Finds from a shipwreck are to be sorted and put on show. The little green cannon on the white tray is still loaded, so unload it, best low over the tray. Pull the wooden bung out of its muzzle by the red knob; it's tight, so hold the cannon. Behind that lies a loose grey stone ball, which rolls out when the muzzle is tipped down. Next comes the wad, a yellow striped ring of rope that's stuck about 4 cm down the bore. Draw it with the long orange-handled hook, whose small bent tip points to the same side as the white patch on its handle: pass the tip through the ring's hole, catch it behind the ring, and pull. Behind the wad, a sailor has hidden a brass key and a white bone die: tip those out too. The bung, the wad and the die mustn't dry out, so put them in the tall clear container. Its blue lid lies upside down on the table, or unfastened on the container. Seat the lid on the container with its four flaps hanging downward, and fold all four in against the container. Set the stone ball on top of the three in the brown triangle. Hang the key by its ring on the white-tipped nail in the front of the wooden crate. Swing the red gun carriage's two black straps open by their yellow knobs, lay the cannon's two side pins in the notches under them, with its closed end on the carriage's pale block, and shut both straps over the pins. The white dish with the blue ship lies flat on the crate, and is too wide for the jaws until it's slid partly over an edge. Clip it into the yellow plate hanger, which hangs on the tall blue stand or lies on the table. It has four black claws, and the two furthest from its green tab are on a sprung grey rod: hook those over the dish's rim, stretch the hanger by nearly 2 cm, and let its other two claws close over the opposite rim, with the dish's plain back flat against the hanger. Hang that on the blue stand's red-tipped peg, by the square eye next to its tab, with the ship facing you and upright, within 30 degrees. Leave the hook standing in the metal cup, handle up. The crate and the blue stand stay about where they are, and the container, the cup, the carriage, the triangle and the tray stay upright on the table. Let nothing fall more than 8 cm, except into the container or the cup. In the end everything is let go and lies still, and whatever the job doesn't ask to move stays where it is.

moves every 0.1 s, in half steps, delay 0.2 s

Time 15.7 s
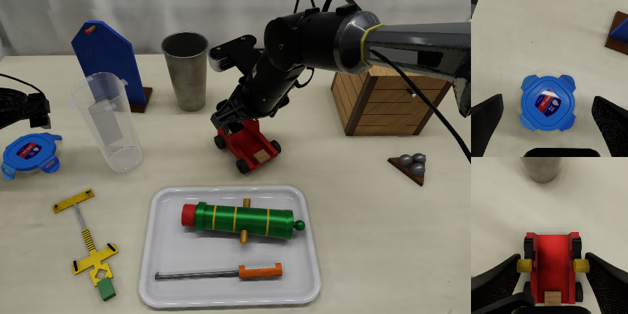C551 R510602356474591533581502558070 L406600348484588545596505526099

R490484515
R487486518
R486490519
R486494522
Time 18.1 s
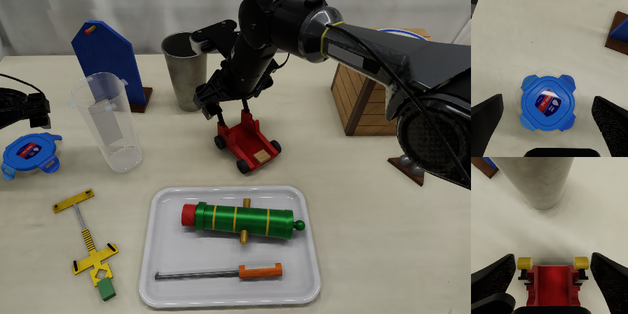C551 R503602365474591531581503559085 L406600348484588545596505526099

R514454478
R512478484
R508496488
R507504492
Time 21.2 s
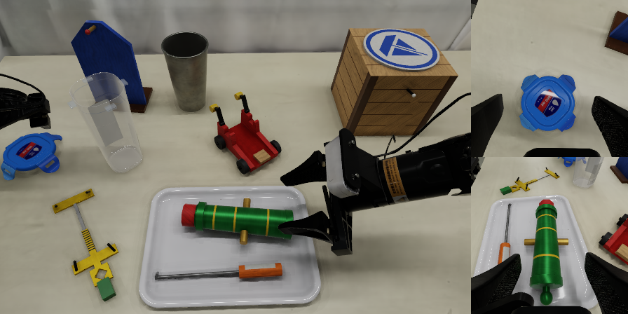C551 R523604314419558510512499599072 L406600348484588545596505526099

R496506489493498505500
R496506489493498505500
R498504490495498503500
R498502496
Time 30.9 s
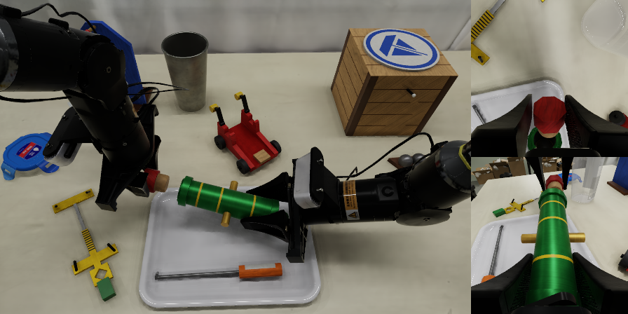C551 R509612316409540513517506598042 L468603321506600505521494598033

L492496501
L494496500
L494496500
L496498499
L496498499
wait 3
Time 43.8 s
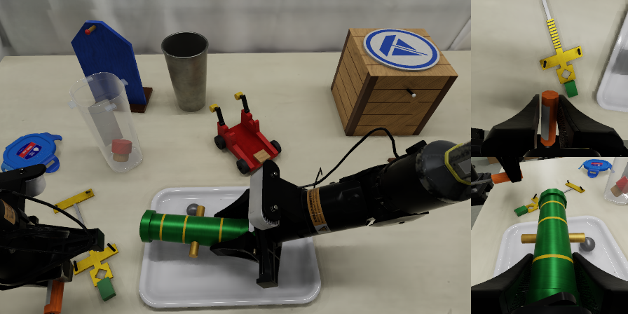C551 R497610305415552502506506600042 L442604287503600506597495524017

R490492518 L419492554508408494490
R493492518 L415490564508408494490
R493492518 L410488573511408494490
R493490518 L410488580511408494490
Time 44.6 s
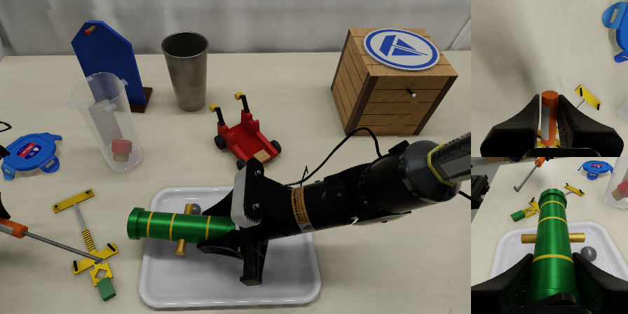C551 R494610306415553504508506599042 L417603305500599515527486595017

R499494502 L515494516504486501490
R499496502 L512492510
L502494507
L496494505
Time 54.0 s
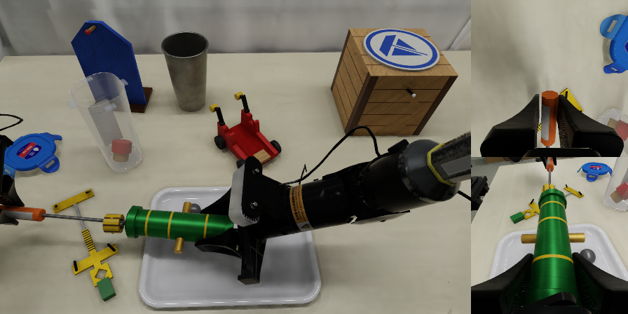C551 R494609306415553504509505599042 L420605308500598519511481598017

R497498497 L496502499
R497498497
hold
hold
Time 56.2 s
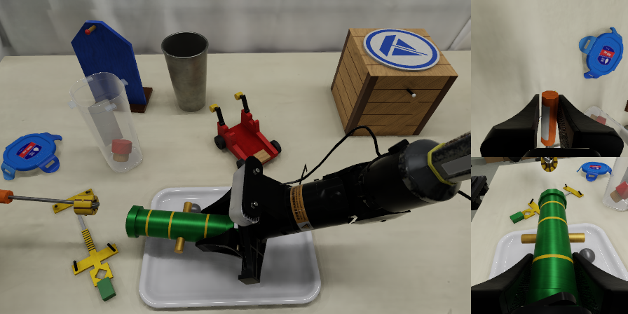C551 R494609306415553504508505599042 L415593309499596527510473596017

L495396522569482509490
L495396524569480506490
L496394529570480502490
L496400536581482501490
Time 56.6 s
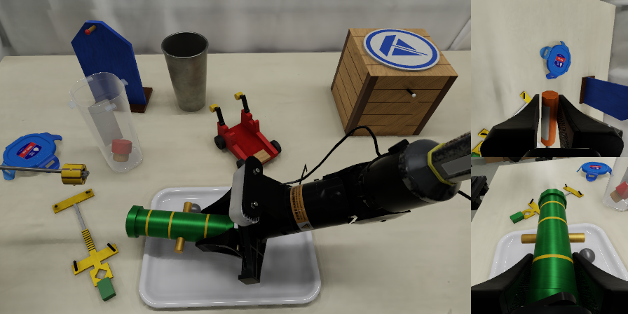C551 R494609306415553504508505599042 L414576312488578561505439579017

L492406540590482503490
L487434560571482500490
L485454579548482494490
L480502581529478491490
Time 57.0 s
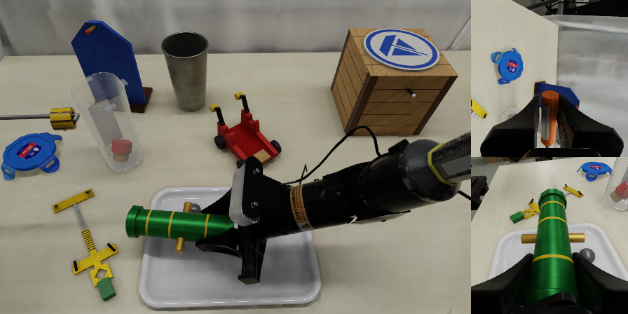C551 R494609306415553504508505599042 L413565318482551584499414552017

L479544574521474491490
L481552552515478495490
L485546532511484496490
L493518518508492499490
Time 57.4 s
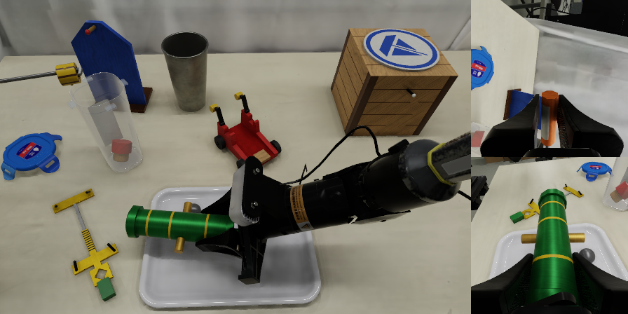C551 R494609306415553504508505599042 L411568331474540588489408538017

L498500509509496502490
L502492504506500502490
L502492501
L503494500
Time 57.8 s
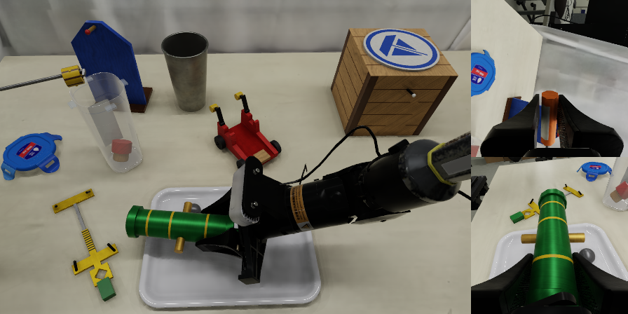C551 R494609306415553504508505599042 L409573334470538587485408535017

L503494500
L501494498
hold
hold
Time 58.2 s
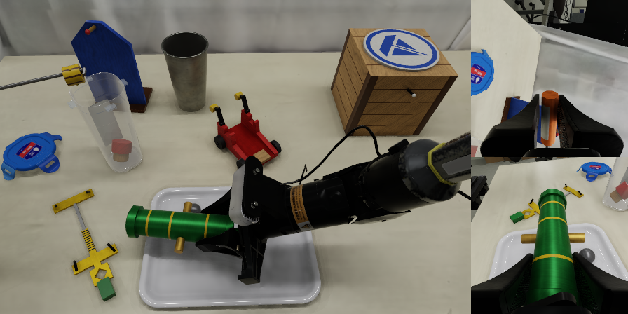C551 R494609306415553504508505599042 L410573334470537588485407534017

hold
hold
hold
hold
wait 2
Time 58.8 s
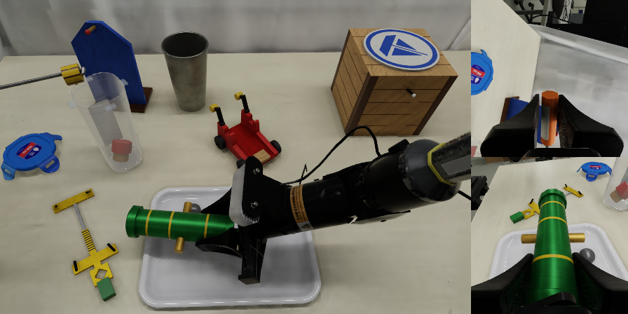C551 R494609306415553504508505599042 L409573334469537588485407534017

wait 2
L499492504502502510490
L498482509504506520490
L500460518509512539490
L503446524510518556490
L509436526512520566490
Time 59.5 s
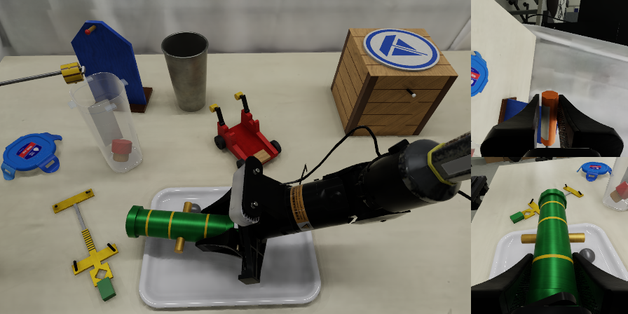C551 R494609306415553504508505599042 L409570335469532590494405531017

L515432529514520570490
L523430528515520571490
L532432527516522570490
L543436524516522570490
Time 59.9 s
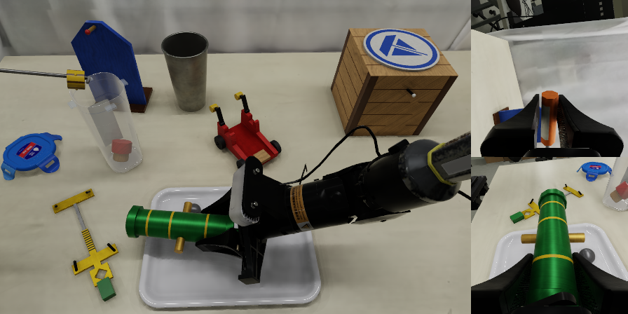C551 R494609306415553504508505599042 L410561338471516594528407524017

L551440520516522570490
L561448515518522571490
L566454512519522569490
L562464508516520561490
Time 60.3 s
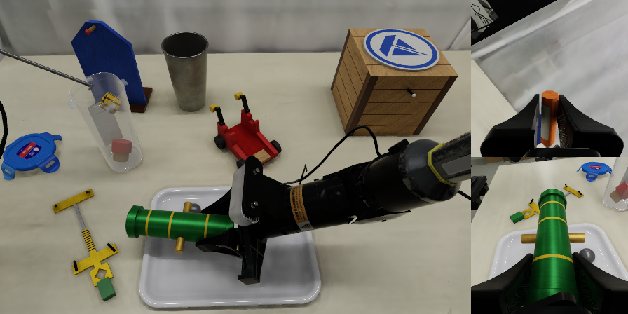C551 R494609306415553504508505599042 L417551341482497598563423510017

L554474505514518551490
L534488503508510533490
L520496504504506520490
L506502505501502508490
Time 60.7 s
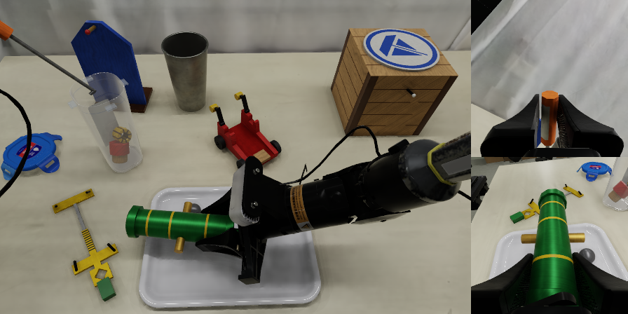C551 R494609306415553504508505599042 L426544342497484599585447495017

L502506504
L498506506
L496506505
L496504505
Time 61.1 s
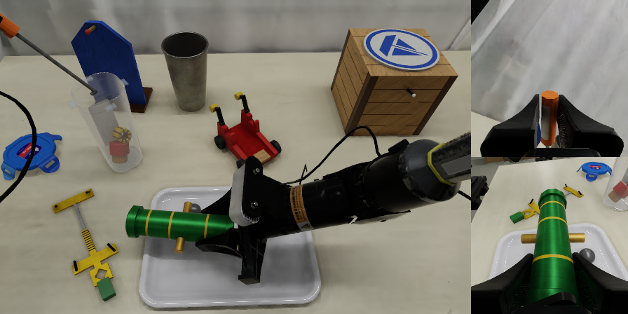C551 R494609306415553504508505599042 L428543342500483598587452492017

L497500503
hold
hold
hold
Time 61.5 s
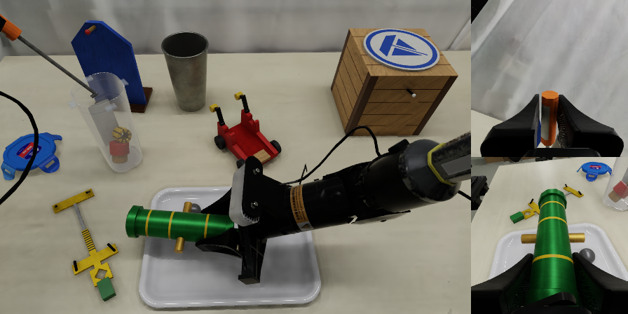C551 R494609306415553504508505599042 L428544343500483599588453492017

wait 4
R511500494498504499490 L500490500
R520502486496510499490 L500478500
R542504470494520495490 L498458499
R558506460494528492490 L500440497
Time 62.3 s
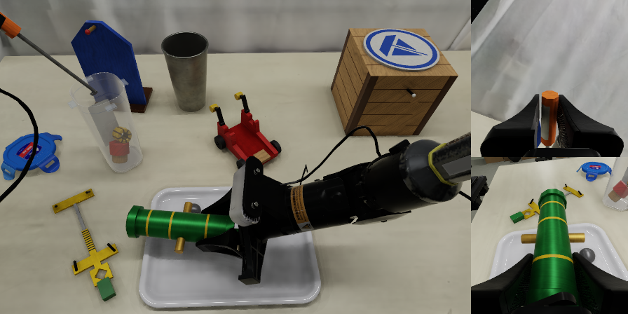C551 R494609306415553505509506599042 L428543343500483599588453492017

R569508454494530489490 L503448500
R573512455496532486490 L507462504499502502490
R576512455497530485490 L528468529495506509490
R577514453499528483490 L550466556491510516490
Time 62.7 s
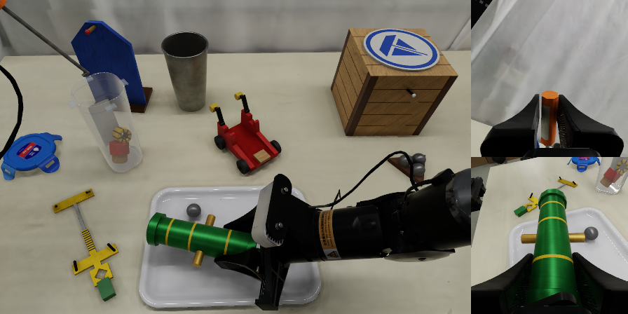C551 R503609298418555515524510597042 L427535344499483598588453492017

R579514452499526483490 L577460582486514525490
R579514452499524483490 L591464600481516531490
R567510460497518479490 L601472606480516536490
R554506468494514476490 L604478606478516534490
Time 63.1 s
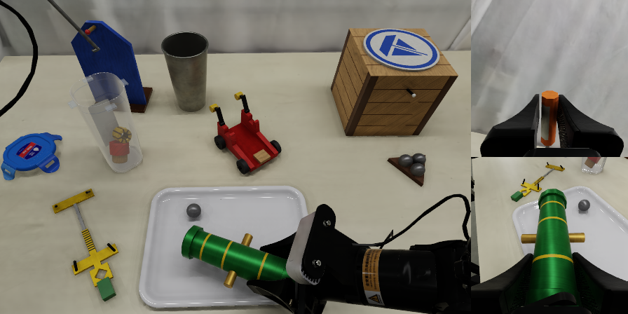C551 R515608290425561527540508591042 L436527354507486599592462489017

R533496481501508469490 L610492605479516537490
R518490492506504463490 L612500602477516539490
R508484499498502459490 L616516598476518540490
R502480504488502458490 L618526593476518540490
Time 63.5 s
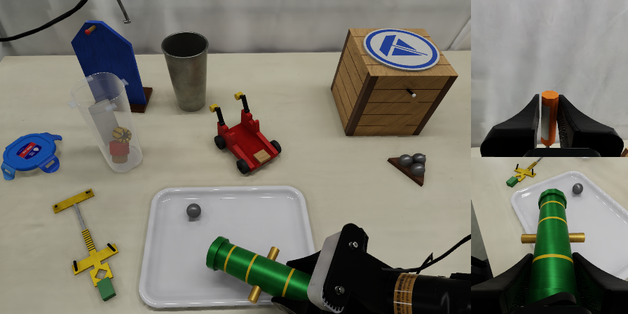C551 R522606285435568533546502589042 L453522373518499598597481482017

R508484507479508463490 L617538588477520539490
R507490498475502473490 L579532552485514527490
R504490490463500476490 L582534549486516528490
R500490487469498478490 L573526544489514522490
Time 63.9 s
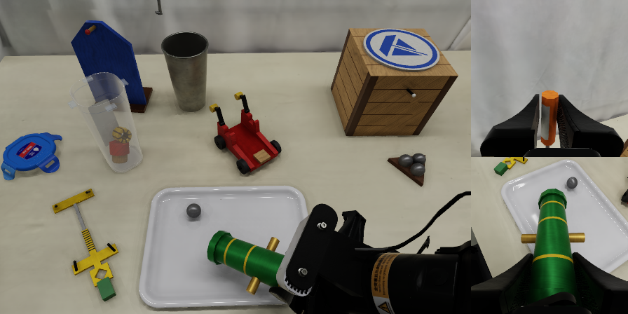C551 R522601287450581532549496587042 L472526390526515595596500473017

R501492490476498479490 L573522541490514518490
R508504491486498483490 L548518521492510512490
R514512493492498485490 L526508504495506503490
R514512493495498488490 L511500496
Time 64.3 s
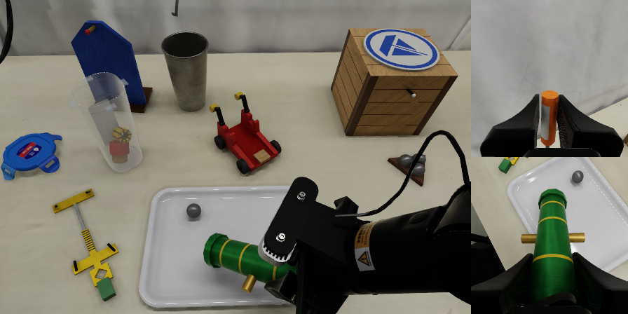C551 R520597286456587521549504587042 L483530398531524592593511466017

R514510493495498488490 L507494495
R516500490490498484490 L505494494
R520494489489498480490 L505494494
R533490481490498481490 L504496495
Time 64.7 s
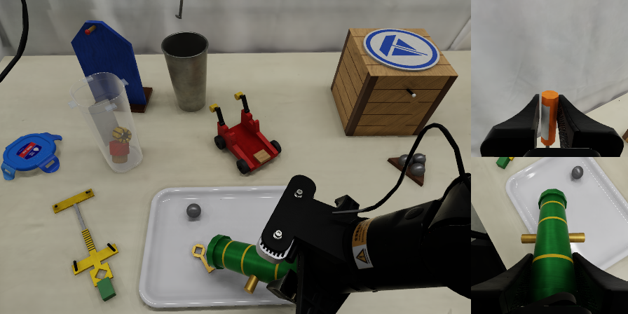C551 R521596286459589519549504587042 L484532399532525591593511464017

R544488477493498486490 L504496495
R556488472500498497490 L504494495
R564490468503498505490 L503494497
R560498470503498505490 L501494498
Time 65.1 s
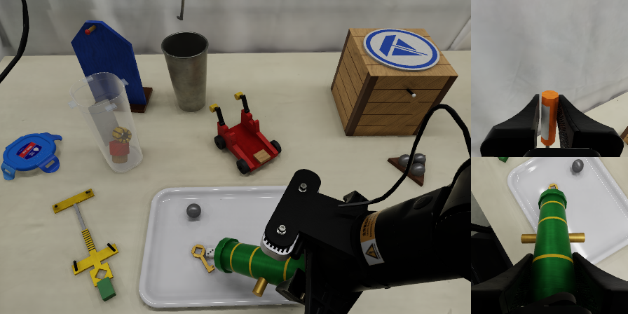C551 R524593284462591517550504587042 L485532399532526591593511464017

R548502472502498504490 L498494499
R528504482 L498494499
R518506489 L498496499
R509508492497498495490
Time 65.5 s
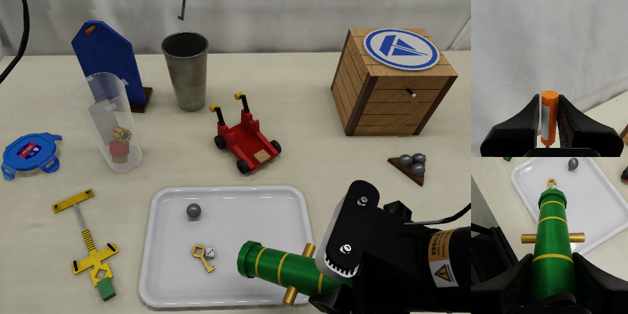C551 R532591280457588521549504587042 L485532399533526591593511464017

R509510492497498495490
R509510492495498493490
R509510492495498493490
R509508492497498495490
R507508495
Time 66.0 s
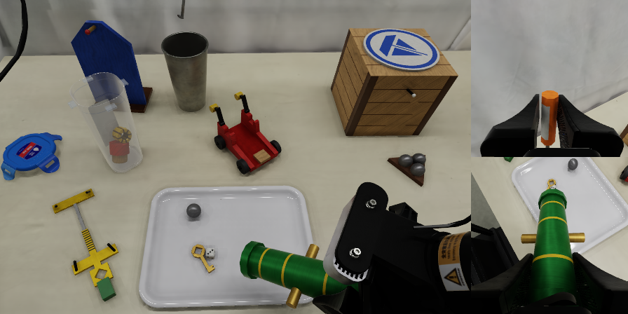C551 R532591280456588521549504587042 L485531398533526591593511464017

R505506497
R503504500
hold
hold
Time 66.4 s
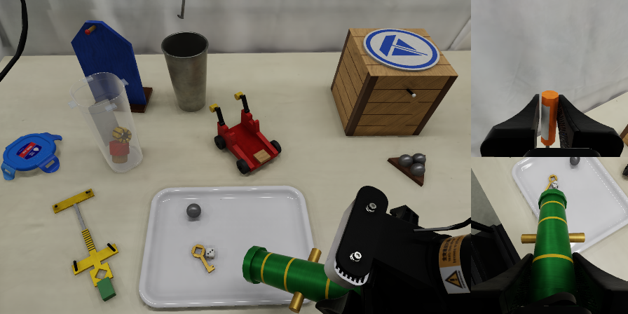C551 R533591279458588520549504587042 L485531398533526591593511464017

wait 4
R495500515502504501490 L500514500
R492498530504508501490 L498530499
R482494567513518506490 L497564497499498502490
R472486597519526511490 L497590497
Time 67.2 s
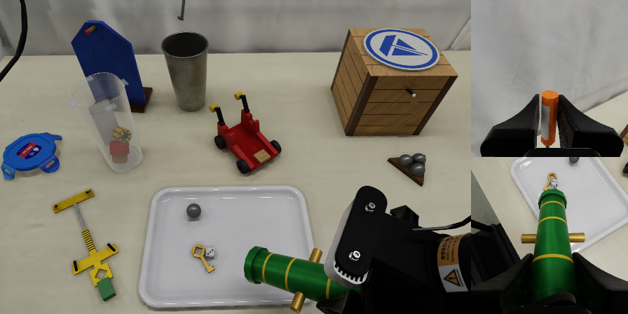C551 R534592280459589519549504587042 L485533398532526591593511464017

R464480622525530517490 L495608496
R463476629528530519490 L497612495500500503490
R463478632527530524490 L497612495
R464478630527530526490 L498614496504502501490
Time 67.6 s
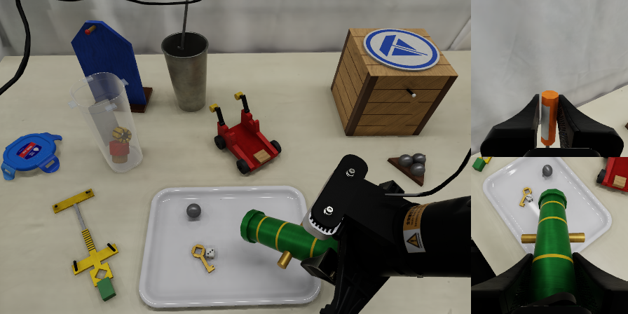C551 R531593293460586531560498580042 L484548397531528591593511465017

R466478632529526528490 L500610497
R464476630528524529490 L500602497503502497490
R464478633526520531490 L498580499
R464478633527518533490 L497560500
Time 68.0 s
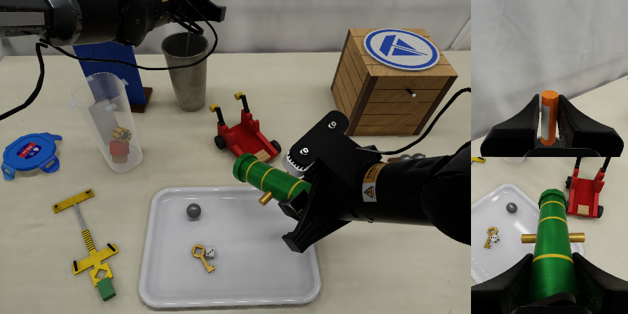C551 R527595312459578547572496569042 L483566396531526591593512465017

R464482627527512536490 L497546500
R464484622525506538490 L497538500
R467484596524504534490 L497528500
R471480573519502530490 L499522502
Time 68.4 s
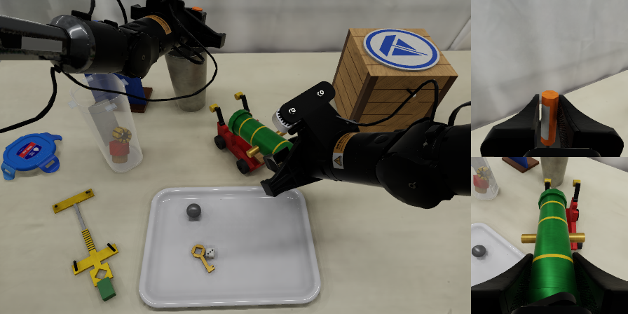C551 R523598332455567560579499561042 L483574395532525591593511464017

R478474544516500522490 L499516502
R482468527511500515490 L499514502
R484466515509500511490 L499514502
R487466512509500511490 L499514502
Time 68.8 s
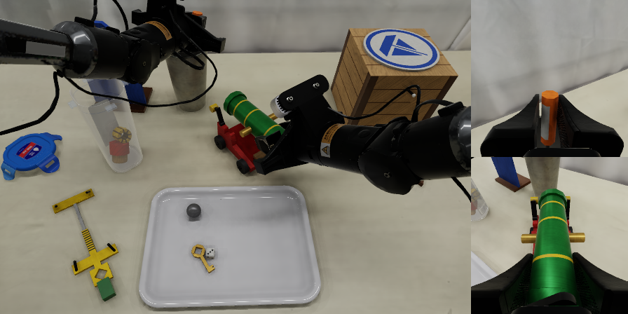C551 R520601342450559564580503559042 L483576395532524591593511464017

R488468511509500511490 L499512502
R488468511508498509490 L499508502
R489472509506500508490
R493478505506500505490
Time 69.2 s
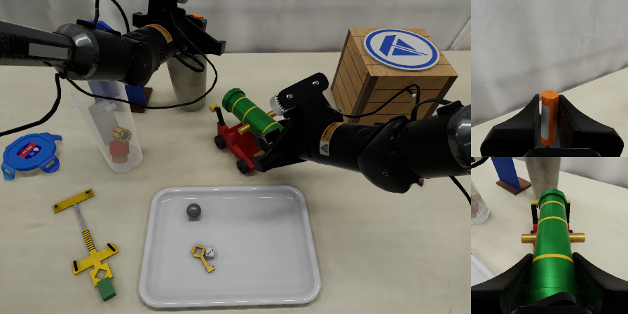C551 R520600343449557565580504559042 L483577395532525591593511464017

R497486503
R497490500
R498494499
hold
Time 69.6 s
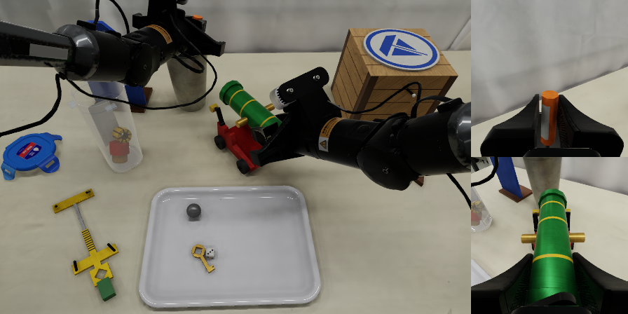C551 R518598344448554566580505559042 L483578395532526591593511464017

hold
hold
hold
hold
